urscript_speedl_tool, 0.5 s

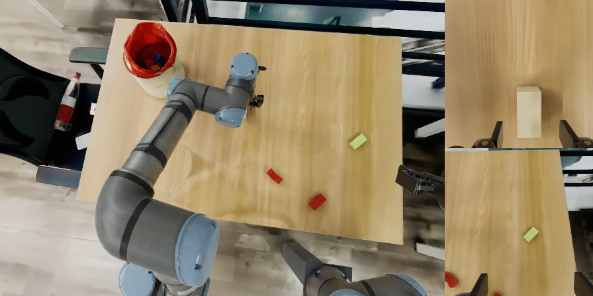R 395 612 61, 5 88 47, 99 1 -12, 87. L 12 958 345, 0 100 0, 99 0 -13, 61. Camera 1027, -7 98 19, 100 7 0

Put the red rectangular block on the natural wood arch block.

speedl(in_tool([0.000, 0.000, 0.000, 0.00, 0.00, 0.00]), a=5) # right
rq_move(0) # right
speedl(in_tool([-0.064, -0.212, -0.129, 0.00, 0.00, -0.34]), a=5) # left
rq_move(80) # left
